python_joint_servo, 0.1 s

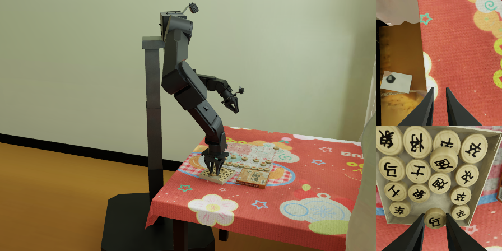R joints 16 68 37 -81 -26 25 28, 245 -492 37, 0 0 -100, 81 -59 0, 27. L joints 4 -23 -35 98 21 2 -54, 475 108 112, 47 -31 -83, -54 -84 0, 16. Torso joints 0. Base. Camera -34 -1969 797, 10 93 -34, 99 -11 0
right.servo_j([0.278, 1.181, 0.644, -1.420, -0.458, 0.443, 0.487])
right.gripper.move(0.027)
left.servo_j([0.064, -0.397, -0.602, 1.709, 0.367, 0.037, -0.935])
left.gripper.move(0.016)
torso.move(0.000)
base.move(0.000, 0.000, 0.000)

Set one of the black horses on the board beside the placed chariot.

right.servo_j([0.278, 1.208, 0.625, -1.501, -0.525, 0.440, 0.603])
right.gripper.move(0.022)
